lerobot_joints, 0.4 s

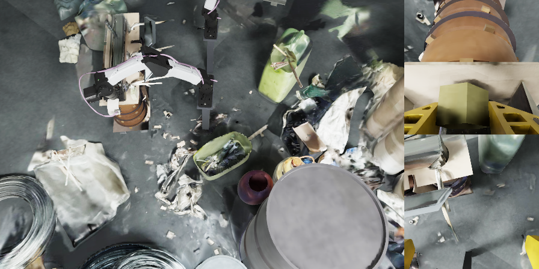R joints -13 77 98 -82 -7 -10, 279 -274 718, 50 0 -87, -1 -100 -1, 94. L joints 21 137 118 -77 23 -76, 437 327 453, 5 -40 -91, 99 14 -1, 40. Camera -50 1163 1759, 3 -45 -89, -100 -7 0
{"right_j1.pos": -13.1, "right_j2.pos": 77.0, "right_j3.pos": 98.4, "right_j4.pos": -82.4, "right_j5.pos": -6.8, "right_j6.pos": -10.3, "right_grip.pos": 100, "left_j1.pos": 20.9, "left_j2.pos": 137.5, "left_j3.pos": 118.4, "left_j4.pos": -76.9, "left_j5.pos": 23.2, "left_j6.pos": -75.7, "left_grip.pos": 42}

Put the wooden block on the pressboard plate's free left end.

{"right_j1.pos": -13.1, "right_j2.pos": 77.0, "right_j3.pos": 98.4, "right_j4.pos": -82.4, "right_j5.pos": -6.8, "right_j6.pos": -10.3, "right_grip.pos": 100, "left_j1.pos": 20.4, "left_j2.pos": 137.5, "left_j3.pos": 117.9, "left_j4.pos": -75.6, "left_j5.pos": 23.5, "left_j6.pos": -76.7, "left_grip.pos": 0}
